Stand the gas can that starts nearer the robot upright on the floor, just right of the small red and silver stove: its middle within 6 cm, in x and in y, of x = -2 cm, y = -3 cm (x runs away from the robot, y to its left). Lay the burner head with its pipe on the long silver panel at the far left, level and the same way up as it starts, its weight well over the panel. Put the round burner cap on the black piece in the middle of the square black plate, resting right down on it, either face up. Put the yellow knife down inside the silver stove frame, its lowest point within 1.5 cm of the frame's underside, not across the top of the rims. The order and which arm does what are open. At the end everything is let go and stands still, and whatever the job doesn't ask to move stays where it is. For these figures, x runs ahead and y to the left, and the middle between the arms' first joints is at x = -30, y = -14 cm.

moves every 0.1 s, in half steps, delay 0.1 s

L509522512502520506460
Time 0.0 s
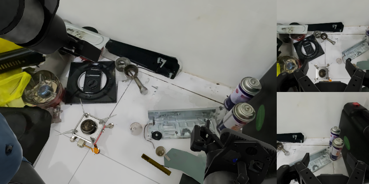C561 R546616291536555575590499457087 L460591330521589541590500456087

L519544525504538511460
L528572538507562517460
L532580543506568519473
L535586544506574521488
L536586546506574521500
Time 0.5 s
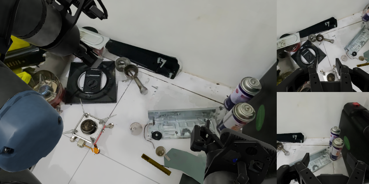C561 R546616291536555575590499457087 L466605337526590535563512423044

L536586546508574520500
L534586547508574520500
L535586544508574520500
L533586545506574521500
L534586547506574521500
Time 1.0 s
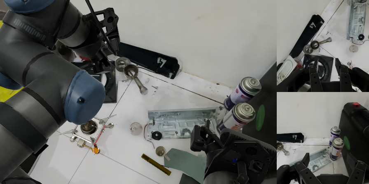C561 R546616291536555575590499457087 L474624347529593524507523403044

L534584547506574521500
L534584547507574519500
L534584547507574519500
L534586547508574520500
L534584547506574521500
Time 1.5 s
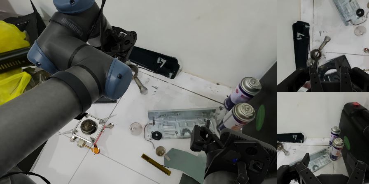C561 R546616291536555575590499457087 L481643358525596513449525417044

L533586545506574521500
L532586543508574520500
L532596537507558517500
L530604531504540511500
L522596522501518504500
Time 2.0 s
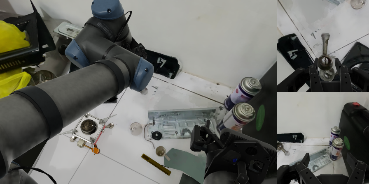C561 R546616291536555575590499457087 L487661366516598508415518451044

L516582513501508502500
L509546505
L505522502
hold
hold
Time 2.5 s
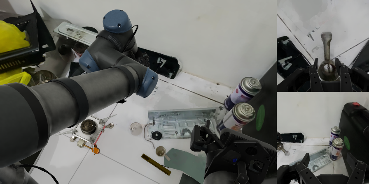C561 R546616291536555575590499457087 L490674368515599508412517456044

hold
L504526499
L507552497
L508568499
L510564503
L505542502
L503526501
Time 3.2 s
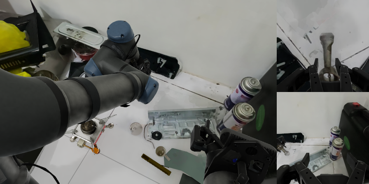C561 R546616291536555575590499457087 L492686369515598508412517456044

L500506500
hold
L500500500500500500460
L500500500500500500460
L500500500500500500460
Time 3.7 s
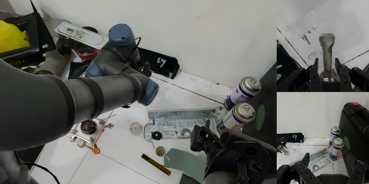C561 R546616291536555575590499457087 L492686369515599508412517456028

L500500500500500500472
L500500500500500500475
L500500500500500500475
L503470497500500500475
L505442491
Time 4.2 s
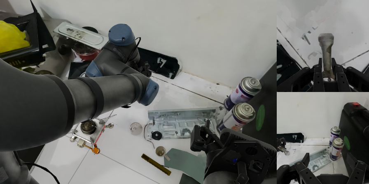C561 R546616291536555575590499457087 L492686368515599508412517456025

L502390495
L496364501500496500490
L471356535498480501490
L445372561496466500490
L419394588496456500490
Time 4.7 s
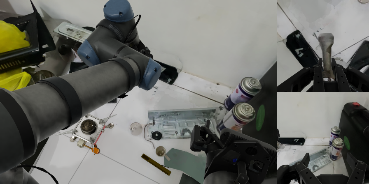C561 R546616291536555575590499457087 L490662370514599508415516450025

L410406592496456500490
L397436599494456500490
L387462601492456501490
L381488601492456501490
L380498599494456500490
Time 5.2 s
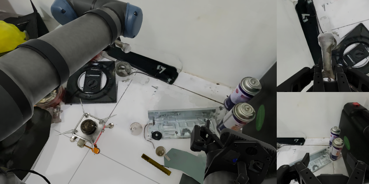C561 R546616291536555575590499457087 L468646392511599507437513424025

L376510595496462501490
L374516589496468501490
L393520566496482501490
L415520547497492499490
L457512522
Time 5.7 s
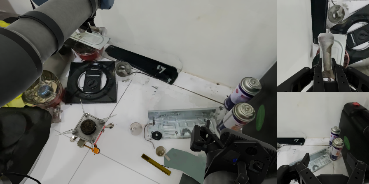C561 R546616291536555575590499457087 L441649412509599506457510410025

L480506510
hold
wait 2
L500520500
L499540503
L498540501
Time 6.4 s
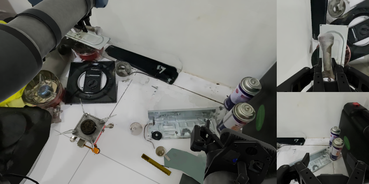C561 R546616291536555575590499457087 L438653413509599507457510410025

L498524501
L500506500500500500519
L500504500500500500519
L500502500500500500519
L500500500500500500512
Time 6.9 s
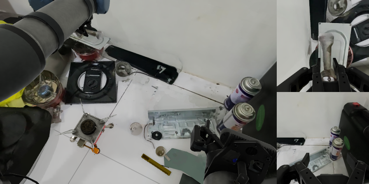C561 R546616291536555575590499457087 L438656413509599507457510410043

hold
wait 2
L497472497
L494444496
L520416475499494503500
L549410455497486503500
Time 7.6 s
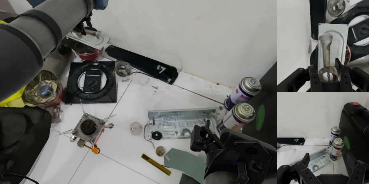C561 R546616291536555575590499457087 L438649412509599506457509410044

L590444428496478506500
L609482418494474507500
L624524412493470509540
L622534417493470509540
L607568427494472507540
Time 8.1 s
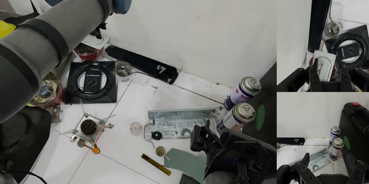C561 R546616291536555575590499457087 L462645395502600502476502403057

L591590438496478506530
L558622462497486503519
L534640478499494503507
L510624494
L509596494
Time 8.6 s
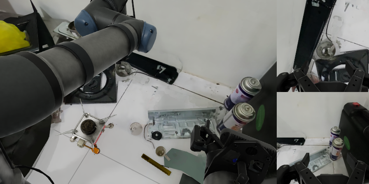C561 R546616291536555575590499457087 L474668386500600500486500401087

L504546499
L502522499
hold
hold
L500524500
L500548500
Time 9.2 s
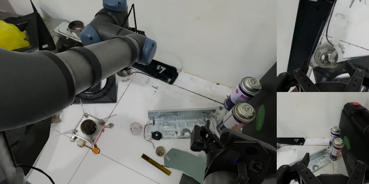C561 R546616291536555575590499457087 L475677386500600500486500401087

L500564500
L500558500
L500540500
L499524498
L500508500
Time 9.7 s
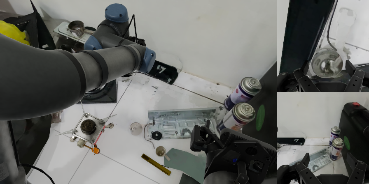C561 R546616291536555575590499457087 L475688386500600500486500401087

L500504500
L500500500500502500460
L500500500500502500460
L500500500500502500460
L500500500500500500460
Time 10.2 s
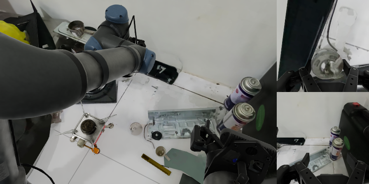C561 R546616291536555575590499457087 L475689386500600500486500401074

L500500500500500500460
L500500500500500500460
L504472500
L509444501
L486428465500518500490
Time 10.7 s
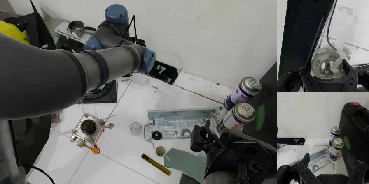C561 R546616291536555575590499457087 L475685386499600500485500401074

L460438428500536500490
L422462396500558500490
L405478398500564500490
L378496432501544497490
L366502467501520497490
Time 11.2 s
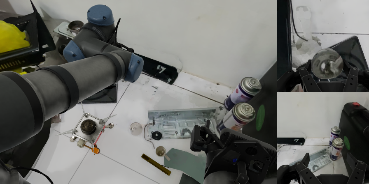C561 R546616291536555575590499457087 L459677367499600500450499413074

L382508500
L410506506
L454504508
L480502504
hold
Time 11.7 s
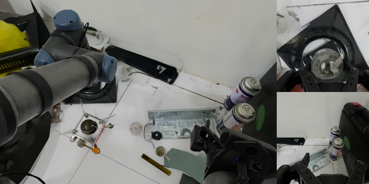C561 R546616291536555575590499457087 L441678368500600500450500414074

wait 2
L502522499
L504544499
L503544497
L501524497
L499506498500500500514
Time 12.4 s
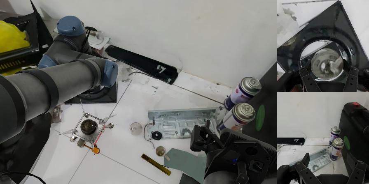C561 R546616291536555575590499457087 L442684368500600500450500414074

L500504500500500500514
L500502500500500500514
L500502500500500500509
hold
hold
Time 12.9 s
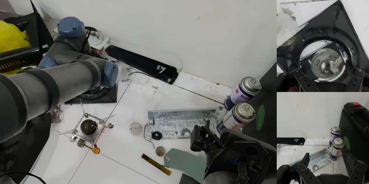C561 R546616291536555575590499457087 L442685368500600500450500414087

hold
L499472498
L499442498
L494392500
L490366502
L465352503
L444358505
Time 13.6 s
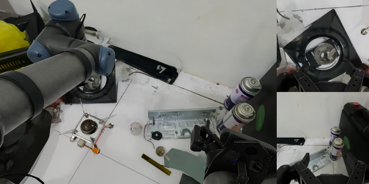C561 R546616291536555575590499457087 L440663367500600500450500414087

L412372505
L397380507
L403406504
L418422505
L456458503
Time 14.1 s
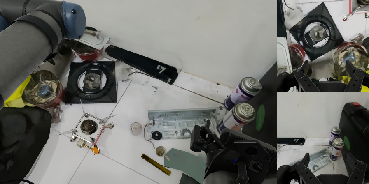C561 R546616291536555575590499457087 L420639369500600500450500414087

L479478502
hold
hold
hold
R483520496488484496460
R467540492475468493460
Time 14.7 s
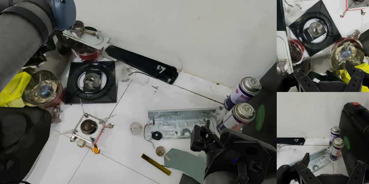C561 R545617290535556575591499459086 L417637369500600500450500414087

R449562486461452490460
R443568486457446489469
R438574484454442488486
R439574483454440486492
R439574481454442486500
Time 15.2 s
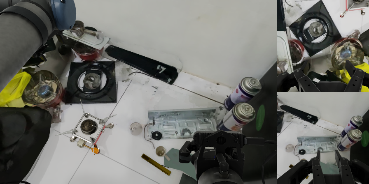C561 R533632287512577562599483502038 L417637369500600500450500414087

R439574483454442486500
R439576483454442488500
R441576483454440488500
R441574481452440489500
R441574481454442486500
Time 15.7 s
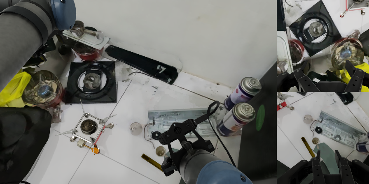C561 R519649283498594533584484552037 L417637369500600500450500414087

R446576483454442486500
R450578483454442488500
R461588488464456491500
R466596490476470494500
R480592493490488497500
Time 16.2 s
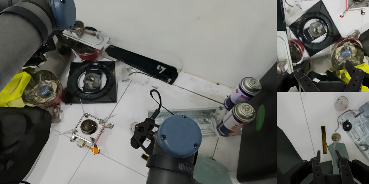C561 R509667280500600502558498582037 L417637369500600500450500414087

R488580496496494500500
R497546497
R499520498
hold
hold
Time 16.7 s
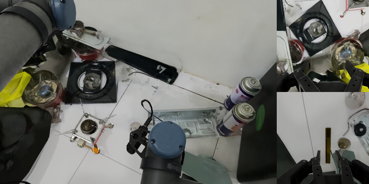C561 R508677279500600500555500583037 L417637369500600500450500414087

hold
R487522512500500500487
R477542522500500500487
R475560523498500501488
R486558512
R493542505
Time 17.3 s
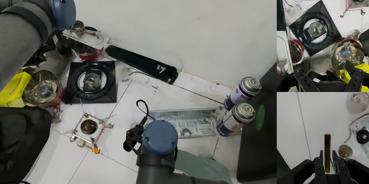C561 R505684282500600500555500583024 L417637369500600500450500414087

R496524501
R498508501
R499504498
hold
hold
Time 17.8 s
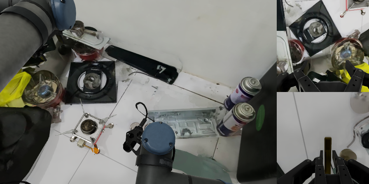C561 R504689283500600500555500583024 L417637369500600500450500414087

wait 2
R498500501500500500475
R500500500500502500475
R500500500500502500477
R500500500500500500484
R500500500500500500484
